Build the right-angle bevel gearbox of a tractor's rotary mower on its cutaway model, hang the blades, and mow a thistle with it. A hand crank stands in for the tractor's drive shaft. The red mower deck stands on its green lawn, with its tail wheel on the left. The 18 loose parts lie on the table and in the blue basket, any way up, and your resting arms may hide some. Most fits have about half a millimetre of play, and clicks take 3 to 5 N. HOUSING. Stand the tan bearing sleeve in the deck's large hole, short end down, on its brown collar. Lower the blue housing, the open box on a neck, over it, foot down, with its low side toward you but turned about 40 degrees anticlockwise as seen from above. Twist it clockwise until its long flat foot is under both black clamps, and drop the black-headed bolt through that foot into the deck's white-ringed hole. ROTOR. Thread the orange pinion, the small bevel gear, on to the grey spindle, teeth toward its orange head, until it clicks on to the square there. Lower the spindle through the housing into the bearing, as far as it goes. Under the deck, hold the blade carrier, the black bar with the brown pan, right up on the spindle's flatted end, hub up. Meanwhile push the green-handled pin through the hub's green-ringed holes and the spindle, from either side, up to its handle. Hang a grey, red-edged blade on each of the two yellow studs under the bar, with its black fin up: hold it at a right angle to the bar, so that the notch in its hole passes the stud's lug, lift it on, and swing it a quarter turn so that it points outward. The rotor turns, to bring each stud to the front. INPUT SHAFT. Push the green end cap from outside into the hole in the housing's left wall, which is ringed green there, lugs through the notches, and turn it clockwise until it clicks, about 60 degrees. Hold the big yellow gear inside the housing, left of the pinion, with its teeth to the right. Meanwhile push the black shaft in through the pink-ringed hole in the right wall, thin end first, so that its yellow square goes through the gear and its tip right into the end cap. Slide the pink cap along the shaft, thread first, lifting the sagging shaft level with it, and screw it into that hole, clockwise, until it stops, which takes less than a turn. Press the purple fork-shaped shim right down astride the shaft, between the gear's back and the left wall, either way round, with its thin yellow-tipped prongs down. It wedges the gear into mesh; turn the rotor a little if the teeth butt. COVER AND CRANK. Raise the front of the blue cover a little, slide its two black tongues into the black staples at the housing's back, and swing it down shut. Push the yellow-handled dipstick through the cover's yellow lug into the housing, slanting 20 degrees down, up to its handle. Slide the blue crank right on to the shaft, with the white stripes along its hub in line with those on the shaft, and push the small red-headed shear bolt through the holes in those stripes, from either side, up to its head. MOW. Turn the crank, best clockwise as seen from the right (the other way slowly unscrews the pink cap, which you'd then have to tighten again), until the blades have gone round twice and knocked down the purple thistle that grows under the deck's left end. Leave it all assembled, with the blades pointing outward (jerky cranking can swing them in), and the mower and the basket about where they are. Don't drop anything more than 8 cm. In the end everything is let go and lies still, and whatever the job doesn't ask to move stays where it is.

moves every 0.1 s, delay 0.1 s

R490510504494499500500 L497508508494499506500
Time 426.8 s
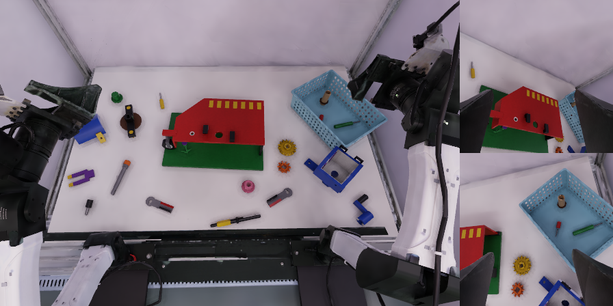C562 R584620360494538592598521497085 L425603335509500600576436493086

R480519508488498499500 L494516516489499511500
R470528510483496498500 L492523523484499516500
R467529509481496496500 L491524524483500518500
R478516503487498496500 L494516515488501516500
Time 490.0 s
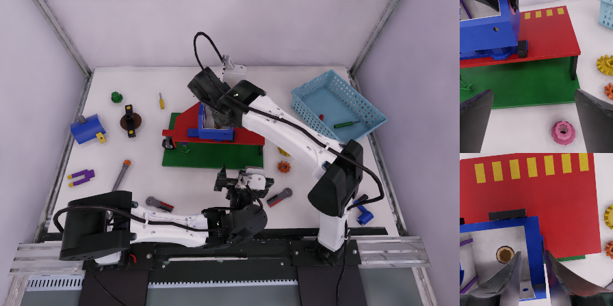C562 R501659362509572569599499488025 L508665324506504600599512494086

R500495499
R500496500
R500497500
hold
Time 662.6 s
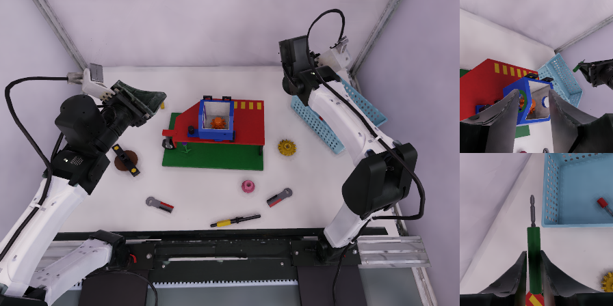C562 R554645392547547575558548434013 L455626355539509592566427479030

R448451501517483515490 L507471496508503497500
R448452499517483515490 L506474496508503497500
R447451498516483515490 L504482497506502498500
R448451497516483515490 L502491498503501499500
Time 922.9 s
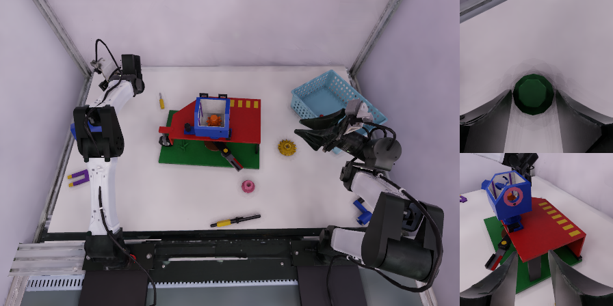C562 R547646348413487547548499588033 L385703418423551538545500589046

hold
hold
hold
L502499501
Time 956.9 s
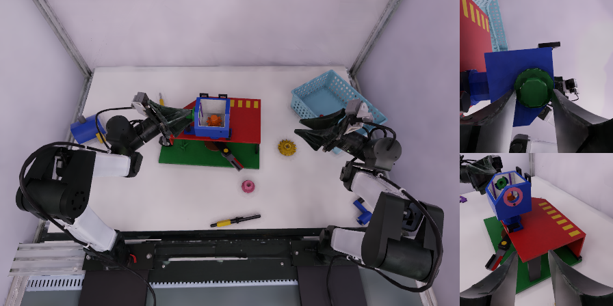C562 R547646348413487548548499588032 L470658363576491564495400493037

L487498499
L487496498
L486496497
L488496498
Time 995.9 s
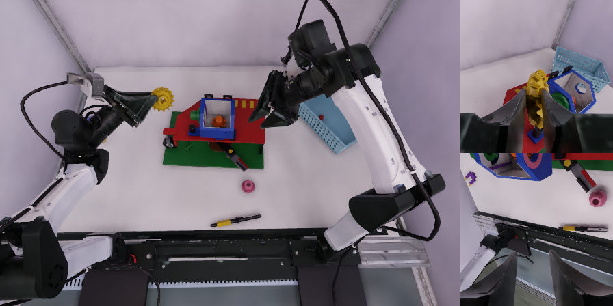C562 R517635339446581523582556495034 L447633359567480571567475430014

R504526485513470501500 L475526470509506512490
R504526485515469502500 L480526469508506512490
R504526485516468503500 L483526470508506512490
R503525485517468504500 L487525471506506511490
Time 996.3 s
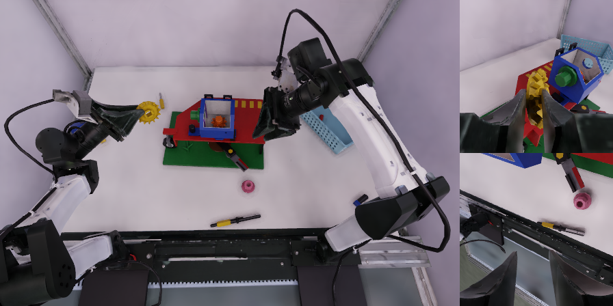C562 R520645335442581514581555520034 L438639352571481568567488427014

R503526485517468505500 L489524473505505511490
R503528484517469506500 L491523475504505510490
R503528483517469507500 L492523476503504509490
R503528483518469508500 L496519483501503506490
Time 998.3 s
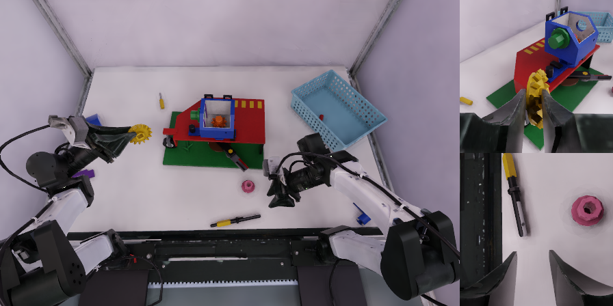C562 R529691306421560486493515599034 L434647343576487563564500423014

R495508484508490511500
R495506485506492510500
R495505485505493509500
R495504485504493509500
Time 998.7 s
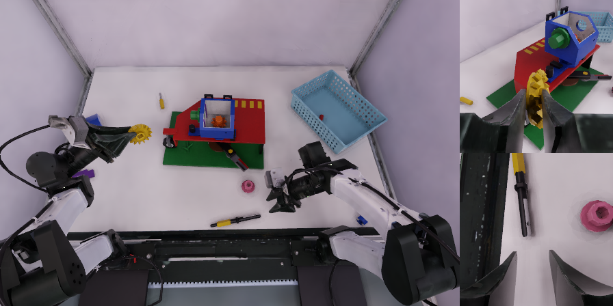C562 R529694304419557484486506599034 L434647343576487563564500423014

R495505484503493509500
R496505484502494508500
R496503486501495507500
R496500488500497506500
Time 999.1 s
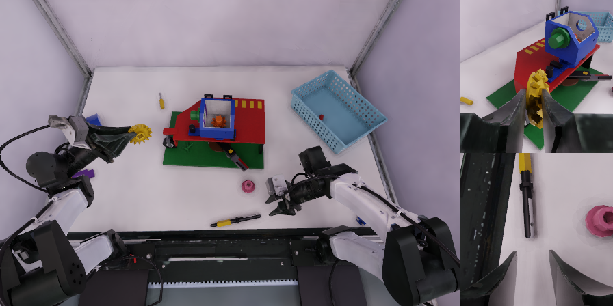C562 R529695302418555483481501598034 L434647343576487563564500423014

R496499490499498506500
R496499489497498505500
R496500489496498505500
R496500489496498505500
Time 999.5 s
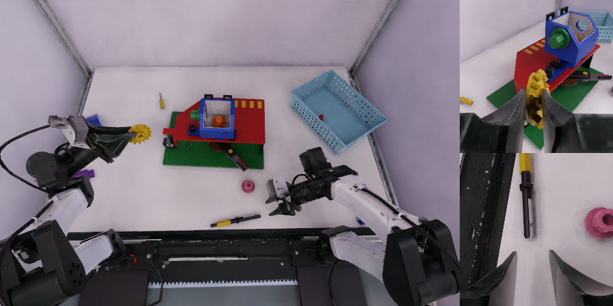C562 R528695302418554484480499598034 L434647343576487563564500423014

R497500489496499504500
R498500492497499503500
R499500495
R499499498
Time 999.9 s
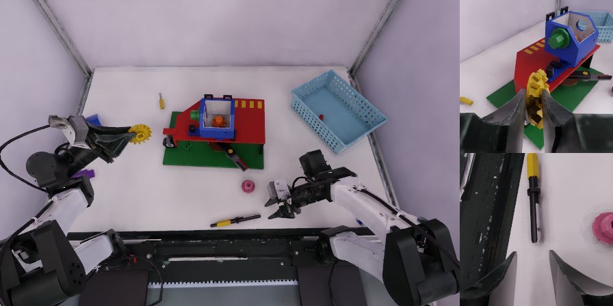C562 R528695300416551481479501598034 L434647343576487563564500423014

hold
hold
hold
R496510499497500496500
R493517498496500494500
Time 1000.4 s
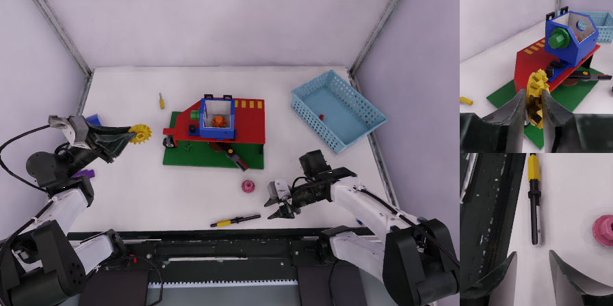C562 R527695300415550481479501598034 L434647343576487563564500423014

R492520499496501494500
R491519504499502495500
R492516510503503496500
R491514512504502497500
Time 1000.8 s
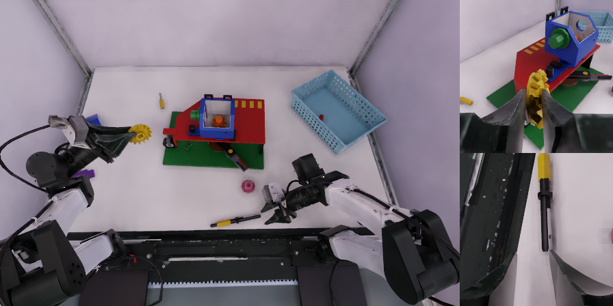C562 R525700297417551476477507597034 L434647343576487563564500423014

R492513513505502497500
R493511512505502497500
R493510511505502498500
R493510510505502498500
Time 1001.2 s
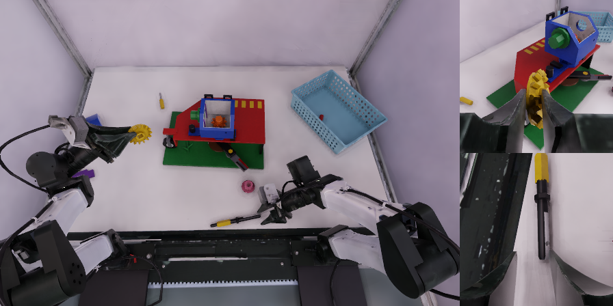C562 R522702297417551477476506597034 L434647343576487563564500423014

R493510510504502498500
R495508510504503498500
R497505511504503498500
R498504510504503498500
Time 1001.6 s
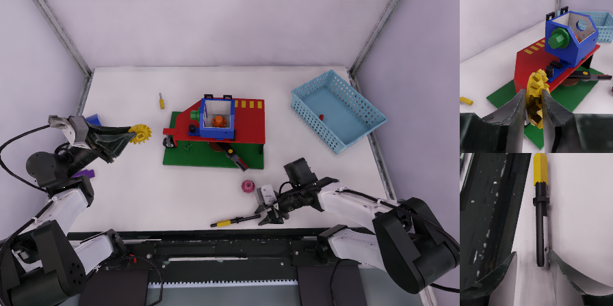C562 R521704297417550477477506597034 L434647343576487563564500423014

R499503509504502497500
R500504508504502497500
R500504507503502497500
R500503507503502498500
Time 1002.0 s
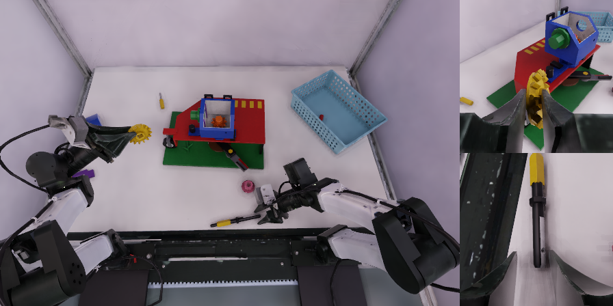C562 R521705298417551479478504597034 L434647343576487563564500423014

R500502505
R500501503
hold
hold
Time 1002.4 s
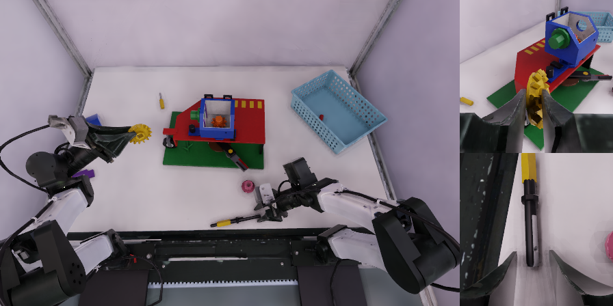C562 R521705300417553481479502598034 L434647343576487563564500423014

hold
hold
R500500499499499500466
R500500499499499500466
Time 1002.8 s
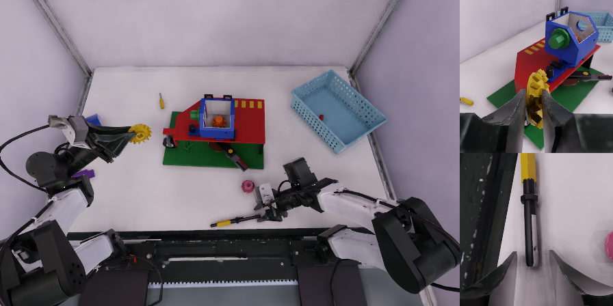C562 R521705300417553481479502598023 L434647343576487563564500423014

R500500499500499500477
R500499499500500500487
R500499499500500500487
R500499499500500500487
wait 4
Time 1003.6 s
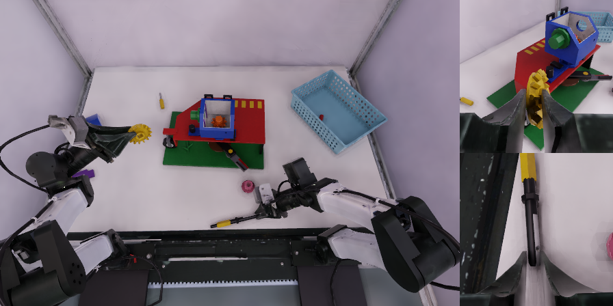C562 R521705299418553480479503598013 L434647343576487563564500423014

hold
hold
hold
hold
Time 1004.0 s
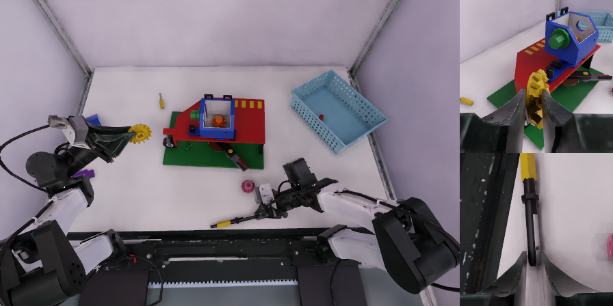C562 R521705299418553481479503598013 L434647343576487563564500423014

R498486504501500501490 L505491512500497497490
R496473507503500501490 L509481524500495494490
R501452515504501503490 L517470540500490491490
R504436524505501505490 L523466551498485488490
R514436532506502506490 L528469556494479487490
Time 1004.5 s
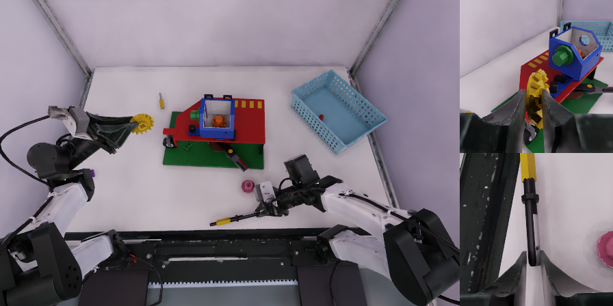C562 R520695303416553484480498598013 L439637350574481564565502424014

R522444532506501507490 L529473557491475487490
R524455524505500507490 L527482550489472491490
R522460519505499508490 L524489543487471495490
R517463514506498509490 L518497535487472498490
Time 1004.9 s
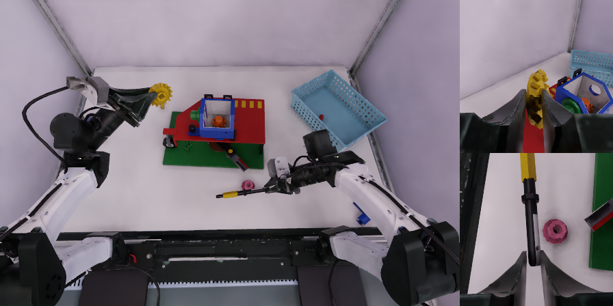C562 R528681316414551494487490599013 L453625362562476575576493435014

R516461515508498510490 L517501526487473502490
R517459518509499510490 L518502518487473504490
R515459518509500510490 L518504512487475506490
R515460521510502509490 L518503503488476509490
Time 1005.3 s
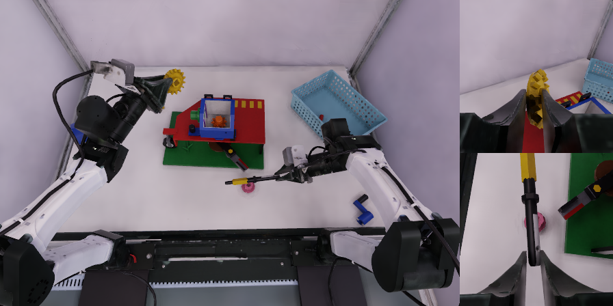C562 R534671322412547500490481598013 L463621367546483587587488452014

R515461524511503509490 L515505498488476511490
R514466523510503508490 L512508496489478512490
R515469529510504507490 L512510491488479513490
R515473533510504505490 L511514489488478515490
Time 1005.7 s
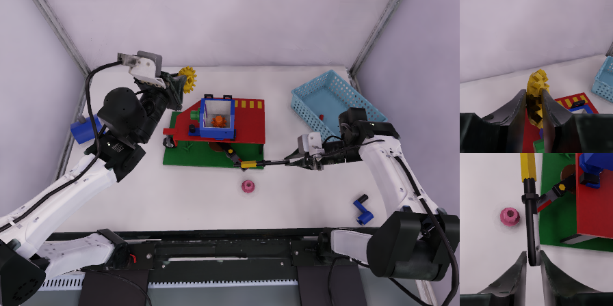C562 R540664330411544508494471595013 L470619365532494595594492468014

R512477529509504505490 L508514490490482513490
R512480534509504503490 L511516488490482514490
R512483537510505502490 L511519487490481515490
R512483544511505501490 L518521486490481517490
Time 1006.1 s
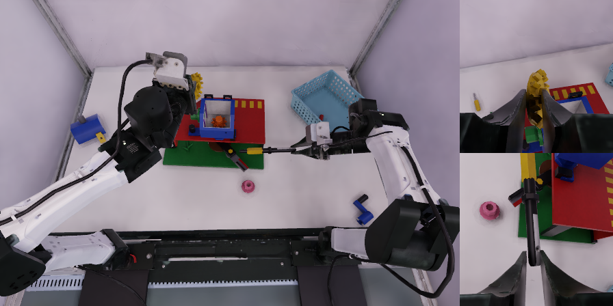C562 R544660338411543514498465594013 L476621362517505598599501483014

R513484548511506500490 L524525485490482517490
R511485546510507499490 L520529486491482518490
R509487543509507499490 L515528488493482516490
R507489533507506499490 L508522489496486512490
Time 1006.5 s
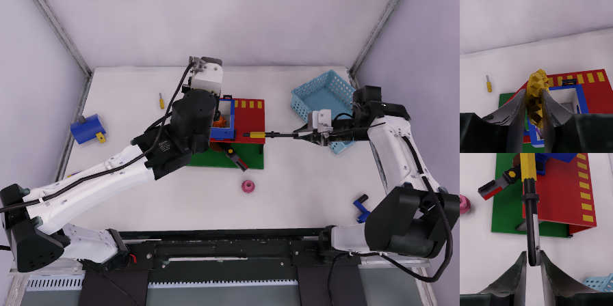C562 R546658349412543522502457590013 L487627358503516599598516494014

R503490528506505499490 L502519493498489508490
R499491524505503499490 L498517497499491505490
R496491521504503499490 L499515500500493503490
R496492519504502499490 L502514500500495503490
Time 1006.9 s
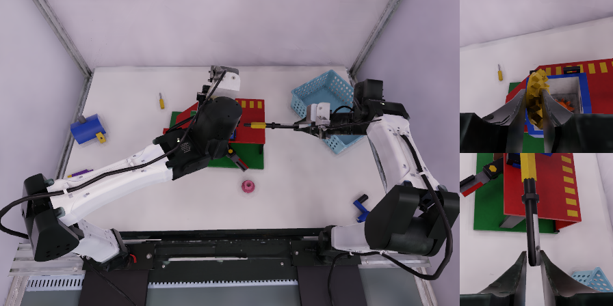C562 R546657354414543527505454589013 L487632357494517598597524502014

R497492516503502500490 L502513500500496502490
R497493513503502500490 L502512500
R496493511503502500490 L501512501
R494494510 L501513502
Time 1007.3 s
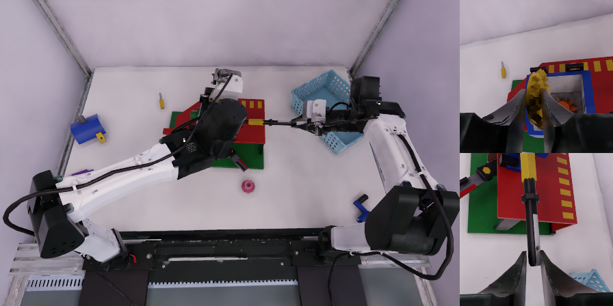C562 R544656356414543528505454588013 L488634358492518598597525503014

R494494508 L501516502
R496495506 L501517501
R498496505 L501516500
R500496503 L501514500
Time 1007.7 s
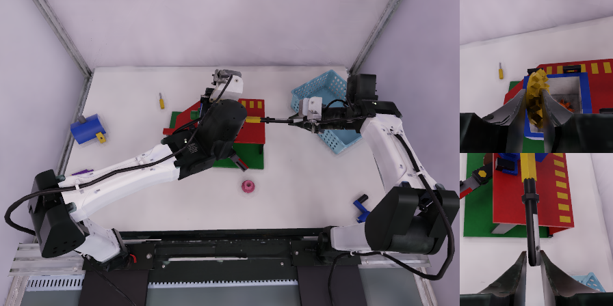C562 R542656357414543529506453588013 L488635359492517598597524503014

R500497502 L500512499
R500497502 L500512499
R500497502 L500513499
R500497502 L499512499
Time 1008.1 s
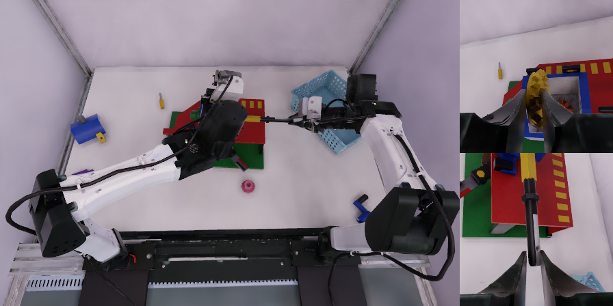C562 R542656357414543529506452588013 L488636359492517598597524504014

R500498501 L499508499
L500503499
L500498499
L500498499
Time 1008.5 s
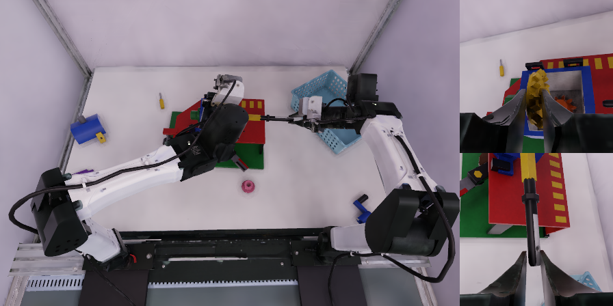C562 R542655358415542530507451587013 L488638359491517598596526505014

hold
hold
hold
R497499500499501498490 L499503501
R495499501499502496490 L498507502501500500490
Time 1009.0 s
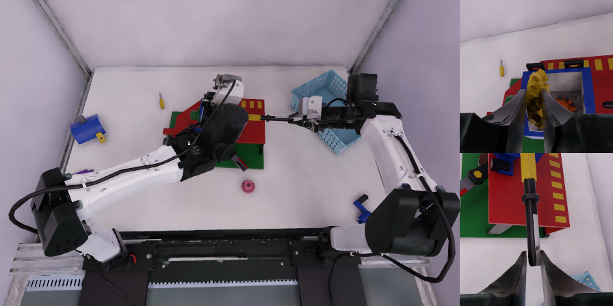C562 R542655358415543530507451587013 L488638359490517598597525505014

R493499501499502497490 L497511503
R494497502500502498490 L497512503
R497498503 L497506503
R499499503 L497504504502500499490
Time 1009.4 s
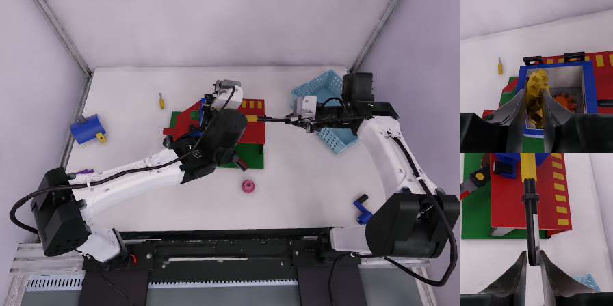C562 R540655357416545530506452587013 L487643359490517598597525505014

R500500502 L496503505
R501500502 L495504506501499499490
R501500502 L495505505
L497506505
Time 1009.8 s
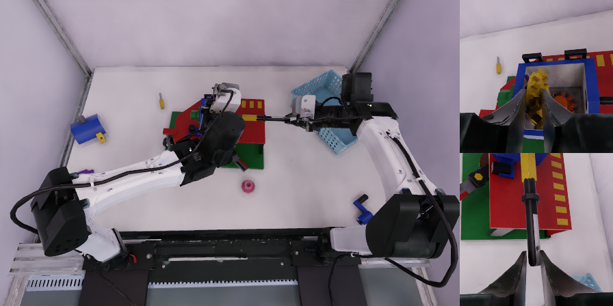C562 R540655358416545531506452588013 L487644359490516598597523506014

L497507503500499500490
L498505503
L498503503
L498502503
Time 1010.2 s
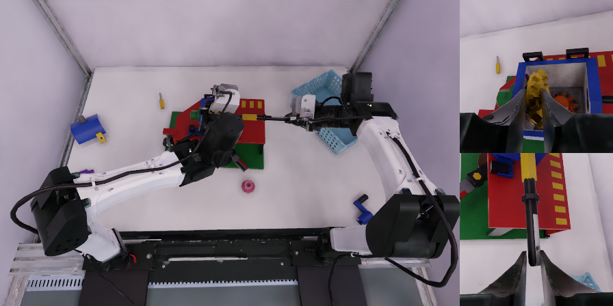C562 R540655358416545531507452587013 L487645359490516598597523506014

L498503503
L498503503
L498502503
L498502502
hold
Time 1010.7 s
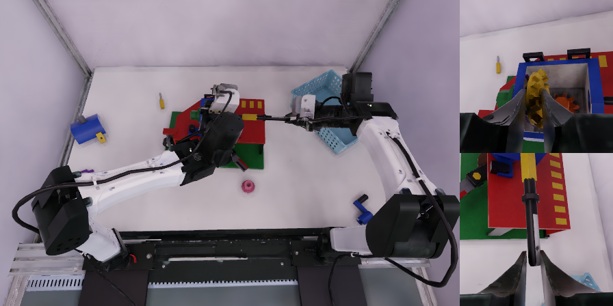C562 R540655358416545531507452587013 L486646360489516598597523507014

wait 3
R497500500 L500502500
R494500500 L500504500
R491500501 L500505501
R491500501 L500505501
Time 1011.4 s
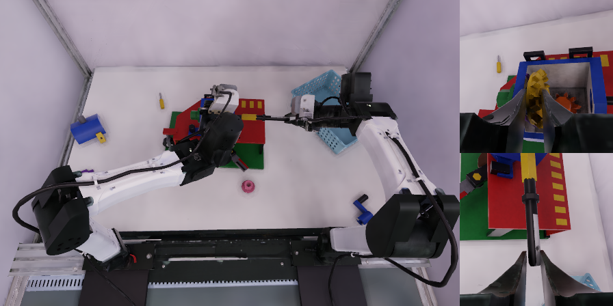C562 R538655358416545531506452588013 L486647360489516598597524507014

R492499501 L500505501
R492498501 L500505501
R491498501 L501505501
R492496501 L501504501
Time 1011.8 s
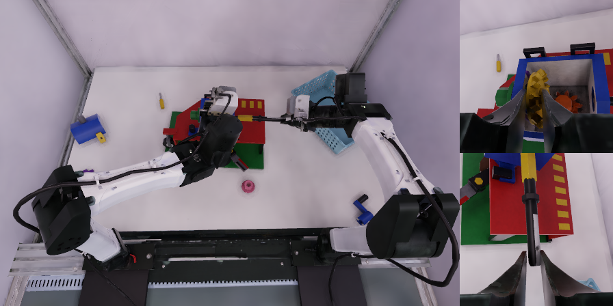C562 R536656358416546530506453588013 L485648360489516598597523508014

R492496502 L501503501
R492496502 L501502501
R491497502
R492497501
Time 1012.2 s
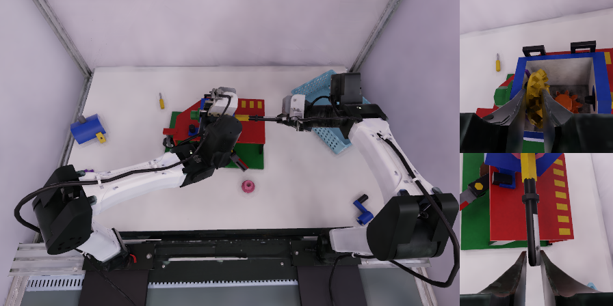C562 R533656358416546530506453588013 L485649360488516598597523508014

R492497502
R492496502
R491496502
R492496502
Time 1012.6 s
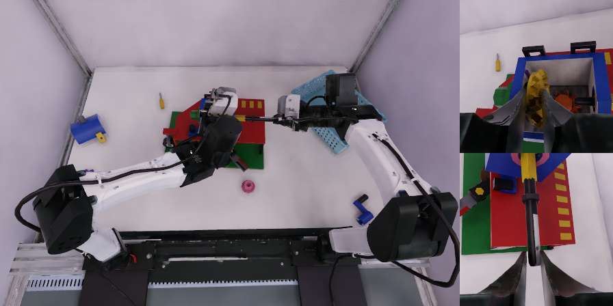C562 R530656358416546530506453588013 L485649360488516598597523508014

R492496502
R492496502502500501490
R491496502
R492496502
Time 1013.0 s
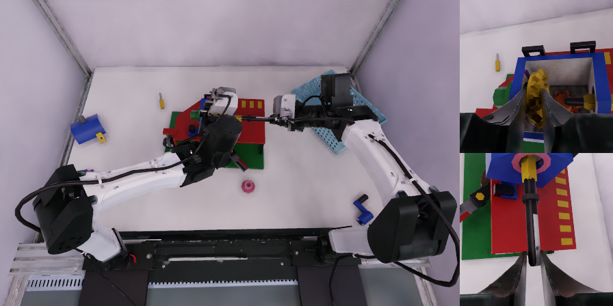C562 R528656358416545529506453588013 L486649361489516598597523507014

R492496503
R492496503
R491496503
R493497503
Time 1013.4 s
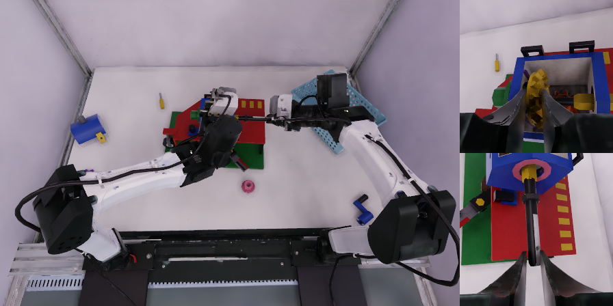C562 R525655358416545529505453588013 L486649361489516598597523507014

R496498503
R499498503
R500499503
R500499502
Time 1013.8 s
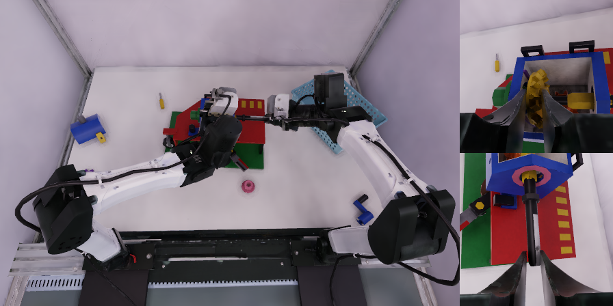C562 R524655358416545530506453588013 L486649361489516598597523507014

R500498502
R500498502
R500498501
hold
